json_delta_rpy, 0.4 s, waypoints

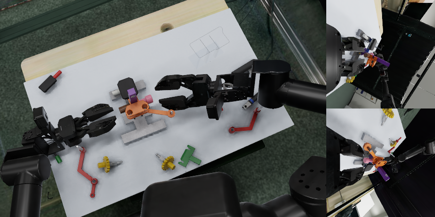R 427 -84 95, 37 86 -36, 70 -1 71, 37. L 432 82 76, 0 -100 3, -90 1 44, 29. Camera 131 40 1046, 25 -12 -96, -39 -92 1

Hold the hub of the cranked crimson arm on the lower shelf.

{"right": {"position": {"x": -5.3, "y": -0.6, "z": -3.2}, "rotation": {"roll": -0.1, "pitch": 0.5, "yaw": 0.5}}, "left": {"position": {"x": 2.3, "y": 3.7, "z": 2.6}, "rotation": {"roll": -0.2, "pitch": -0.3, "yaw": 0.4}, "grip": 0.37}}
